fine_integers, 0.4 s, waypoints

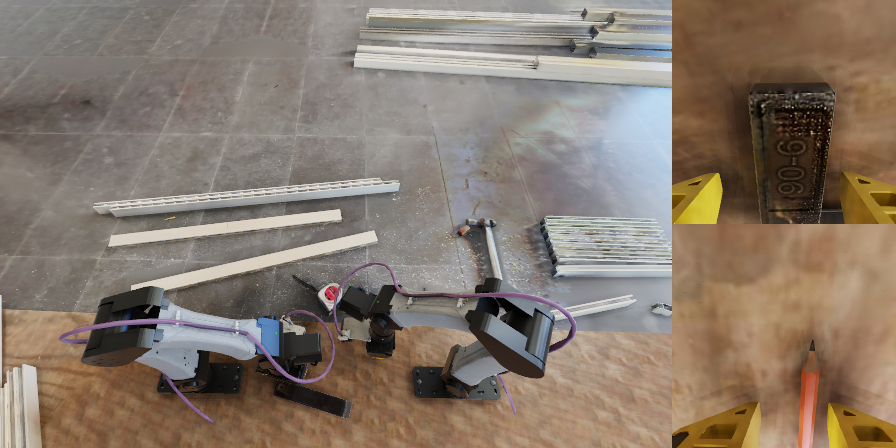R 92 -130 12, -3 0 -100, 100 -9 -3, 29. L 22 106 16, 0 1 -100, -24 -97 -1, 57. Camera -156 -41 910, 57 3 -82, 2 -100 -2
9160,-13013,1231,-23025,-21051,418,2942,2217,10583,1647,-31080,3831,56,5669

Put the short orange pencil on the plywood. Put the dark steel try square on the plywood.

9656,-13290,923,-23215,-21199,283,3054,3981,11242,7347,-30973,5088,18,5676
